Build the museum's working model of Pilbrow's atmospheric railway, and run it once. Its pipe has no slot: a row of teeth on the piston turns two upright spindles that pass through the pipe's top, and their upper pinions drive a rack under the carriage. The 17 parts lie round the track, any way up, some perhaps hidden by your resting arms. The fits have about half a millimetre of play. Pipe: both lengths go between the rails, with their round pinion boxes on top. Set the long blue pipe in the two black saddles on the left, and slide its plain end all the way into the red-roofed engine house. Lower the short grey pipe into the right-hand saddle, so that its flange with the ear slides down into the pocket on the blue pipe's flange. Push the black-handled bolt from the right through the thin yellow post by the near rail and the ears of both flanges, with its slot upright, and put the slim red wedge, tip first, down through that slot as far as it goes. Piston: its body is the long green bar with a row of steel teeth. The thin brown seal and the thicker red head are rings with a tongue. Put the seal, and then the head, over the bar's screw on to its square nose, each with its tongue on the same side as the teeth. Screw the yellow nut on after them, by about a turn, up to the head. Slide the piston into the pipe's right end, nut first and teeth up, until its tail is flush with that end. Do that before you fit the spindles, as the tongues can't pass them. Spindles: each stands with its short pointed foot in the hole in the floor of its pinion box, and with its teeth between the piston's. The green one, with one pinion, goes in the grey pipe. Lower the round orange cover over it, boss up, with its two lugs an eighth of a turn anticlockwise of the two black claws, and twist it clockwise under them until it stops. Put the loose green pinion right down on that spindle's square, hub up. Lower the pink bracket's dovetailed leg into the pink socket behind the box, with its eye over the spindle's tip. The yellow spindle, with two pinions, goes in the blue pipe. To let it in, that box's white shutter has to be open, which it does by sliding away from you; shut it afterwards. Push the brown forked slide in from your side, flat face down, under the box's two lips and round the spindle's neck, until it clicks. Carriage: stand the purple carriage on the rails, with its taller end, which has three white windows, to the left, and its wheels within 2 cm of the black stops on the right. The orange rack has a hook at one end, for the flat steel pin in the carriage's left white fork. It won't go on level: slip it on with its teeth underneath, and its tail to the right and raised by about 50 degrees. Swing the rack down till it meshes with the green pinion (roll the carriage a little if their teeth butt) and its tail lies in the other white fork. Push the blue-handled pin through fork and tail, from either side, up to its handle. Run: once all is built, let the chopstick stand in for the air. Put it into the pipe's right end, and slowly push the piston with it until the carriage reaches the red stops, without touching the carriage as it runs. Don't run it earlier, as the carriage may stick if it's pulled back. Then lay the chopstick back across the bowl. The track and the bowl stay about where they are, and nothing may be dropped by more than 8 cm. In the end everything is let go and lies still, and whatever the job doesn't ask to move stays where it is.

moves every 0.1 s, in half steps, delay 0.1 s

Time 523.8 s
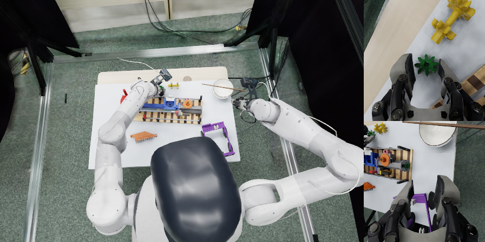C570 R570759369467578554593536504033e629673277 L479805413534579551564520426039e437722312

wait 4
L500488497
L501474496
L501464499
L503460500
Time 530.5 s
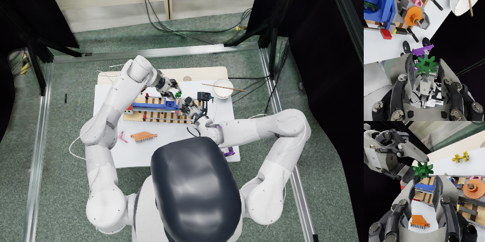C570 R506756372447522582567569525029e603694315 L503759379565575492566449556039e427712313

hold
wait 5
R496498504500502500500
R492498509
R491498513
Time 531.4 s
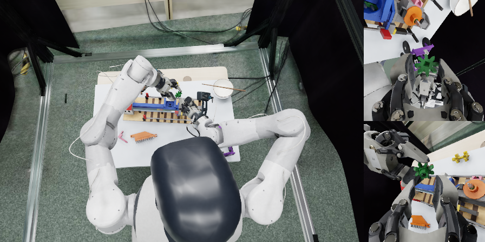C570 R506756373447522582567570525029e603695315 L503760379565575492565449556039e427713313

R492502515
R494504513
R494504513
R495502509
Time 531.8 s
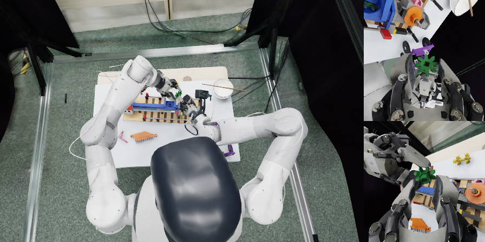C570 R504756375447522582568569525029e601695316 L503760379565575492565449556039e427713313

R495502509
R495502509
R498500506
hold
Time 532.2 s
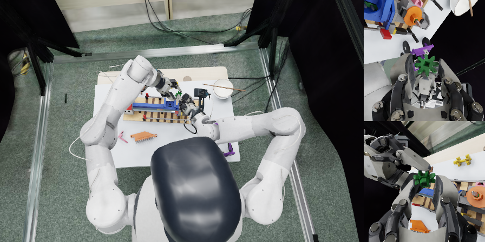C570 R503757377447522582568569525029e600695317 L503760379565575492565449556039e427713313

hold
hold
R500500500499502501471
R500500500499502501471
R499500499500500500484
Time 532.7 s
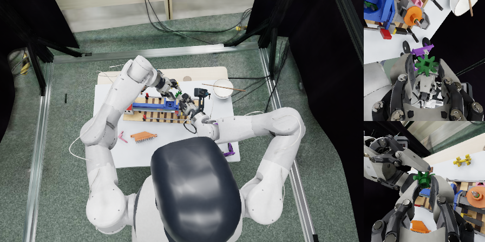C570 R503757377448522582567570524015e600695317 L503760379565575492565449556039e427713313

R499500499500500500487
R499498499500500500487
R499498499500500500487
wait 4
L500500500500500500514
L500500500500500500513
L500500500500500500511
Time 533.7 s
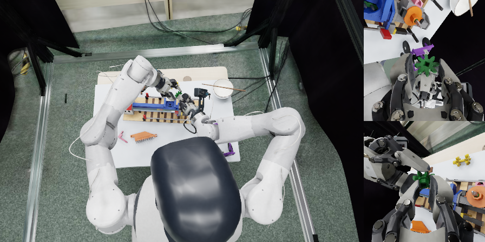C570 R503757377448522583568570523014e600696317 L503760379565575492565449556039e427713313

hold
hold
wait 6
R506506502488502489490 L487482502
R512512505476504479490 L472466504
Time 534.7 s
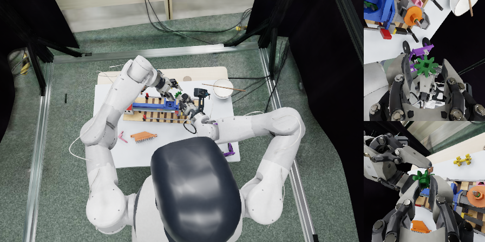C570 R503758377449525582569569522014e599695317 L502759379565575492565449556050e426713313

R510504504475502477490 L461486495511502497500
R507504504475502477490 L461514481521504495500
R507506504475504477490 L473546468524506492500e428540452
R507502507475504477490 L487558464528508490500e437544447
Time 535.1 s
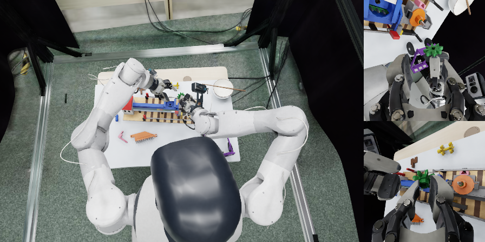C570 R506761377456547577579561508014e599688316 L496758378567574497565444551050e419714310

R503498505485500487490 L493546472517506496500
R505498507487500488490 L497544473515504495500
R511512502475502480490 L498550475528506493500
R505500507484502488490 L496544475517504496500
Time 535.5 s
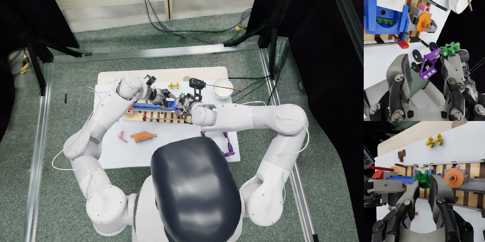C570 R508763378466566567588548497014e596682316 L494768373571570508563431535050e409722300

R503498508487502488490 L497544473517504496500
R510512501476502482490 L497548479527504494500
R504502504485502487490 L496544475514502496500
R506500508484504485490 L499518486
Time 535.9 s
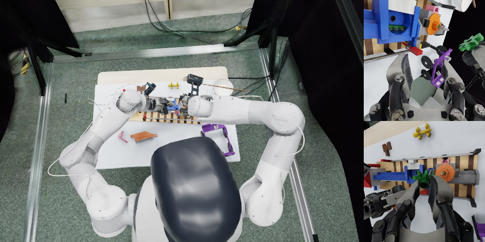C570 R510764379475577558592537490014e590678316 L494778368574565517562425522050e404728293

R508512499472502480490
R509508508472502478490e428460500
R512510511472504478490e415460497
R515508513473504476490
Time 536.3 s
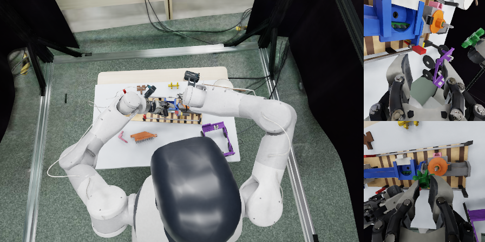C570 R511767378487590541596521483014e580673317 L494779367574565517561424521050e404729291

R515510510473504476490
R510516506473502479490
R507522507475502480490e403510497
R506514505487504488490e427500492
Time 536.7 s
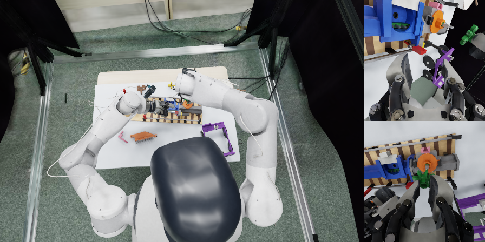C570 R514770378502598521598502480014e565672317 L494779367574565517561424521050e404729291

R505510510
R504512504
R500518497
R498518496e483500495
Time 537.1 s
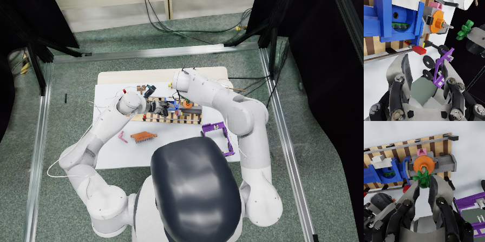C570 R515772380507598519598497479014e556673316 L494779367574565517561424521050e404729291

R498518496e480498496
R504514501
R501508501
R497506497
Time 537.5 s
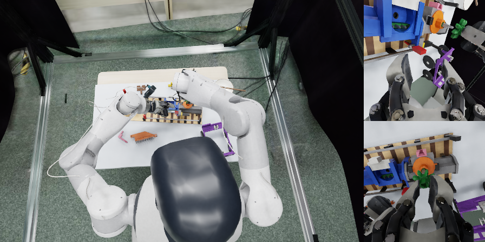C570 R515775380507598518598497479014e554673316 L494779367574565517561424521050e404729291

R497502497
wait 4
R499502499490498505490
R500502500482498511490
R505500507482500511490
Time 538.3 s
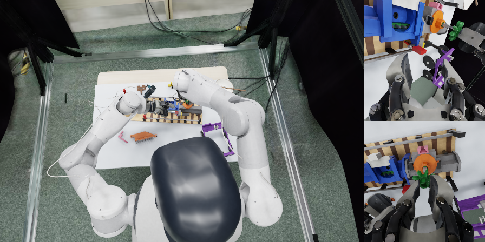C570 R514775379504599513598499480014e554675317 L494779367574565517561424521050e404729291

R506498508481502510490
R505500507490500505490
R503502508
hold
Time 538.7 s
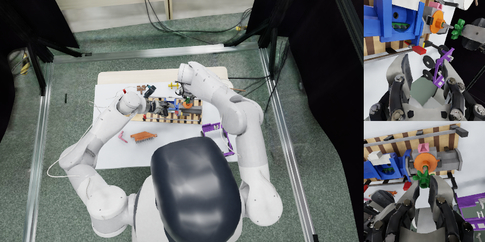C570 R514775380498600504598502480014e554678318 L494779367574565517561424521050e404729291

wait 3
R501502499496502502490
R501504499490502502490
R503508503493500502490
R502510504
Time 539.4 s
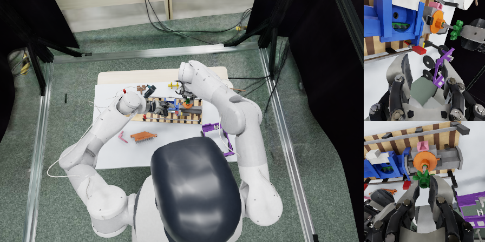C570 R515776379497600500598503479014e554680319 L494779367574565517561424521050e404729291

R500512500
R501512501
R501512501
R501512501
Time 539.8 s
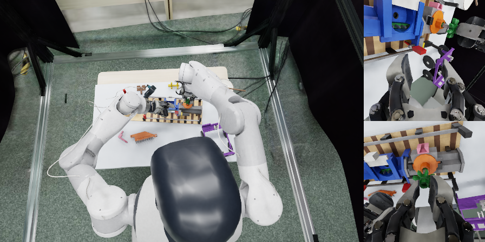C570 R515778380497600499598503480014e554682320 L494779367574565517561424521050e404729291

R501512501
R500512500
R500512500
R500512500
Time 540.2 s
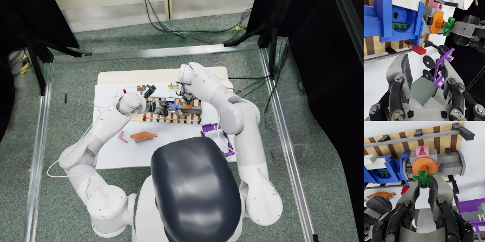C570 R515780380497600499598503480014e554683320 L494779367574565517561424521050e404729291

R500512500
R500512500
R500512500
R500512500
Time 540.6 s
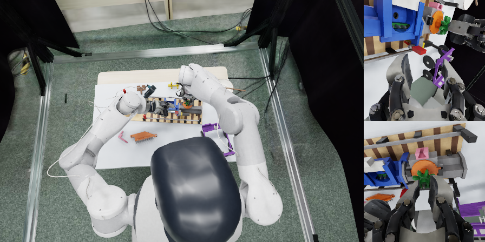C570 R515783380497600500598503480014e554685320 L494779367574565517561424521050e404729291

R500508500
R500500500
hold
hold
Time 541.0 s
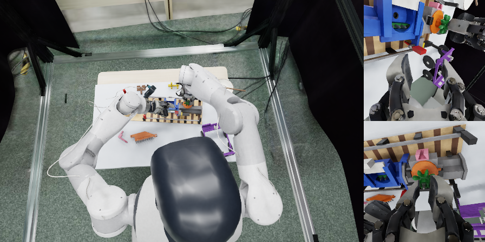C570 R515783380497600500598503480014e553685321 L494779367574565517561424521050e404729291

hold
R500500500500500500514
R500500500500500500510
R500500500500500500507
hold
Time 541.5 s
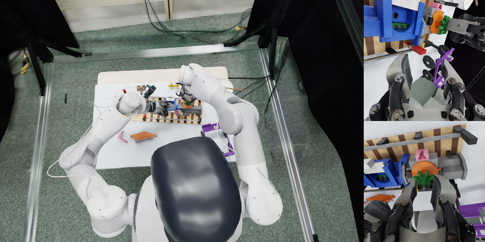C570 R515783380497600499598503480023e553685320 L494779367574565517561424521050e403729291

hold
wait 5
R506478500 L474506485492496509475
R510456498503500500500 L447514469484490518475
R510460501 L459510474488492513484
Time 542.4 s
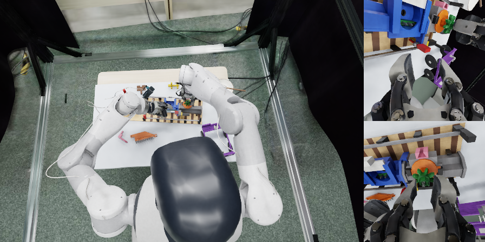C570 R515780380497600500598503480023e555683320 L490780366571569516564428526035e402728290

R531470495510498506500 L469506478491494510500
R554474487516496512500 L463510472488492513500
R567464482516498512500 L454512473487490518500
R536476484510498506500 L476506482492494509500
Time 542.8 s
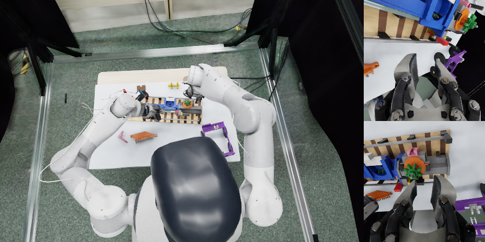C570 R522775380493599508598508482023e563674318 L482782361563576515568436535026e398725287

R537482485510498506500 L479504484493494507500
R553482483516496509500 L466508478489490512500
R571476483518496510500 L457510473488490516500
R546484485512498508500 L473506482494494510500
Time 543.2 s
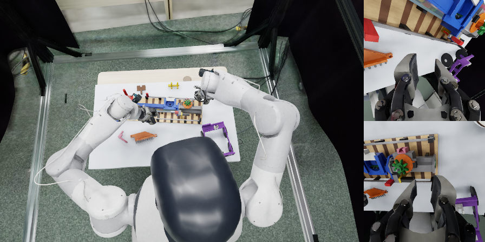C570 R533770377486597520598517486023e578664312 L474784357554583513571447545026e395723285

R547486486513498506500 L475506483494494510500
R557484484517496507500 L465508477489490512500
R573480482519498509500 L459510474490488515500e482476490
R547486486512498508500e563494465 L473506482494492510500e487474497
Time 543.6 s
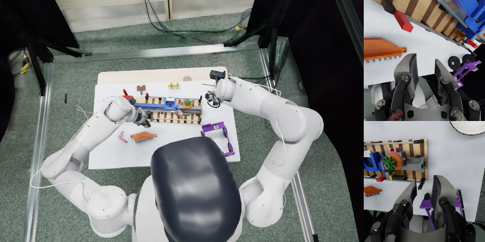C570 R544767375481593531597523491023e591660305 L467786353546588511572456553026e392721283

R547486486512498508500e561498461 L471506482495494512500
R556482485519496509500 L462508477492490515500
R570480482520498510500 L459510474490488515500
R546486485512500508500 L468506482494494513500
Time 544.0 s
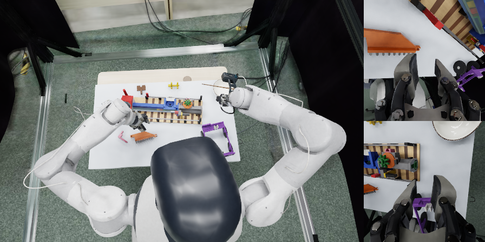C570 R555763373474587541596529497023e605659296 L460787348538592509571465561026e389714282

R546486487512500508500 L466506484495494514500
R557482487517496507500 L462508477492490515500
R571482483519498509500 L453510474491490519500
R547486489513500506500 L468506482495494514500
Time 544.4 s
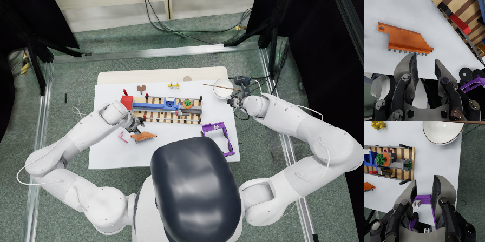C570 R566760370469581550594534503023e615659286 L453789344528596506569476568026e387704283

R518494495504502504500 L459508480495490517500
L446514468491484522500
L455510476494490516500
L455512476495490517500
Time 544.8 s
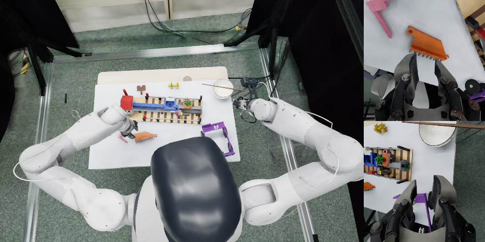C570 R571759369467578553593536504023e619660280 L444792340516599503565487575026e387695284

L450516472493484520500e505464507
L459514474494488516500
L466514484497492513500
L472516483498492511500
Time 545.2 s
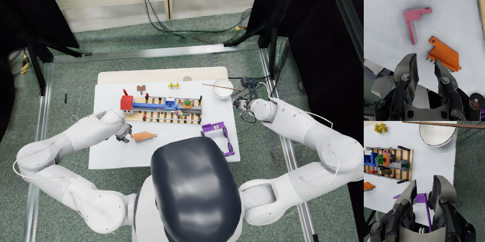C570 R570759369467578553593536504023e619660280 L435795335504600501559497581026e387690285

L476518482496494510500e509482511
L483516483496496507500e512474516
L484508494499498507500
L493508496
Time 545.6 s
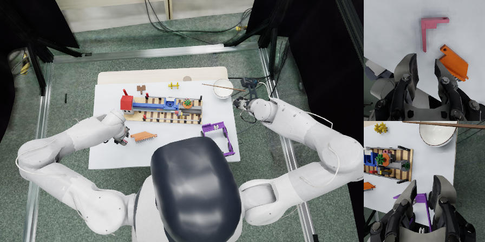C570 R570759369467578553593536504023e619660280 L431798332498600499555502583026e388688286

L499512499
L501516499e520480523
L500516497e523474528
L493512499
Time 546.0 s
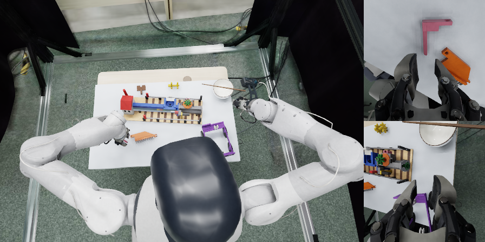C570 R570759369467578553593536504023e619660280 L431800332498600499555502584026e390686288

L494510500
L500506500
Le510488509
Le509488508
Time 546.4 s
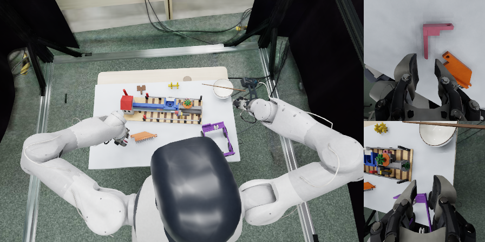C570 R570759369467578553593536504023e619660280 L430802332497600499555503584026e392685290

hold
hold
hold
L500504500
L499510501
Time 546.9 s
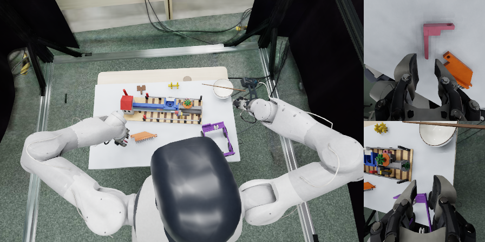C570 R570759369467578553593536504023e619660280 L430802332497600499555503584026e393684291

L499510499
L498512496e518486519
L500514497e523484523
L494508500
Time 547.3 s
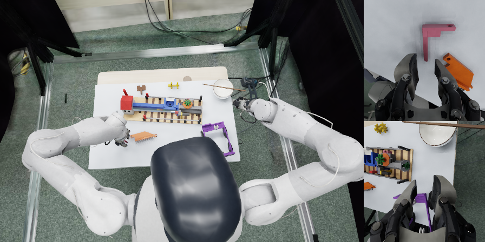C570 R570759369467578553593536504023e619660280 L430804332497600499555502584026e394683293

L497510500
L500512500
L500512497e514496515
L500510497e516494515
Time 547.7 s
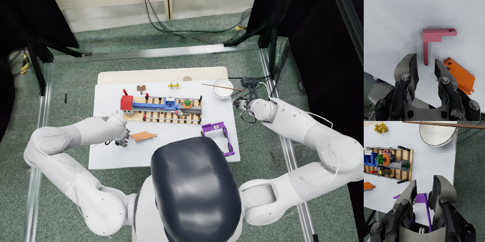C570 R570759369467578553593536505023e619660280 L430806332497600499555502584026e396683295

L496508499
L497506500
hold
hold
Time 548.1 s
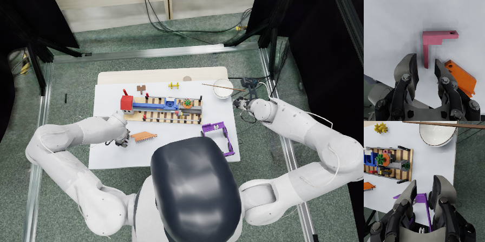C570 R570759369467578553593536505023e619660280 L429808332497600499555503584026e398682297

hold
hold
L501500499499500501474
L501500499500500500474
L500500500500500500486
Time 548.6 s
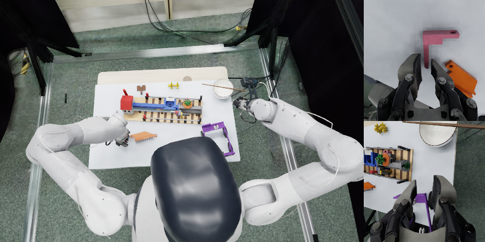C570 R570759369467578553593536505023e619660280 L430808332496600499555503584010e398682297

L500500500500500500495
L501500499500500500495
L501500499500500500495
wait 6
R472494499493494496509 L501480501
R442488496483486493509 L504462501
R441484501485486492506 L505458507
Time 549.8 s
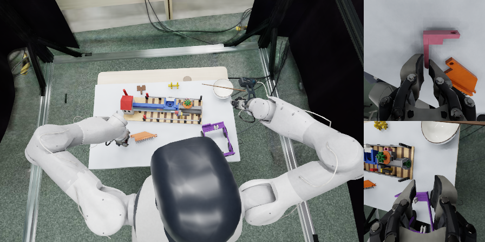C570 R567758368467581549593535506028e617659282 L430806332496600498555503584006e398681296

R442484502485486492500 L516466509504512493495
R436486497481484491500 L526470513508522485495
R441484501485486492500 L523476510506520487495e501474493
R441484501484486494500 L525478511508520488495e505476497
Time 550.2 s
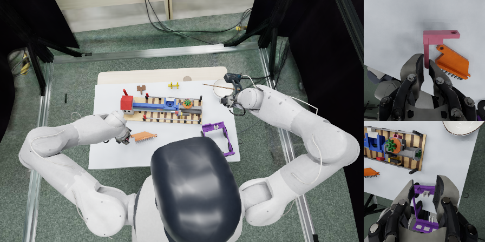C570 R554755367466588535594531512031e607655289 L434799333503600502563497578006e396677293

R435484498481484494500 L529478512511524488495
R441486504486486495500 L528482511508518488495
R439486502486486495500 L529484510508518488495
R432486498481484494500 L532482512511522488495
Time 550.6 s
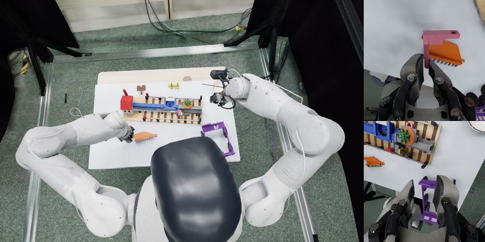C570 R542752367467592520594530518031e597654296 L440796336513599507573486567006e396674292

R439486499484486497500 L529482510509520490495
R441486501484486497500 L528484511511520488495
R432486498481484497500 L532482512512522487495
R435486501486486498500 L528484511511518491495
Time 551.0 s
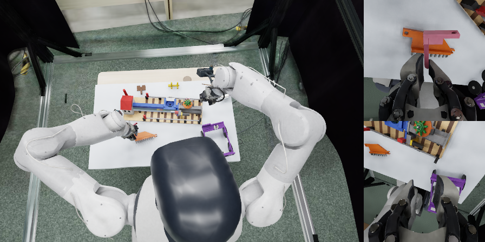C570 R530749366469595504592529524031e586655303 L447792338523597512581474553006e396673291

R436490500483486498500 L529484512512518489495
R430490497480484498500 L535484512513522488495e491508492
R436492500484486500500 L528486511511518491495e491508492
R439500499487488499500 L536484511515520489495
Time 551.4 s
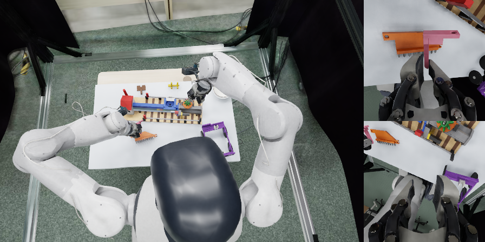C570 R517747365471595488590531530031e574660310 L453789340532593516585464538006e395673290

R436508494484488500500 L543480514520526486495
R451522492490492502500 L549480514522528485495
R474534493 L546480514522528487495
R491522495 L546480514523526489495
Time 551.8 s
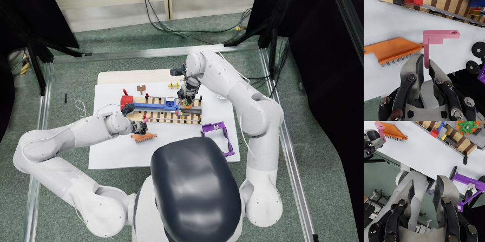C570 R508750364472594479588534534031e566667314 L462785344545586522586451515006e394675290

R495508493 L548480516525526487495
R497500497 L548482516525526487495e497518503
R496500499 L546482517526524489495e496520504
R496500499 L546480517529522488495
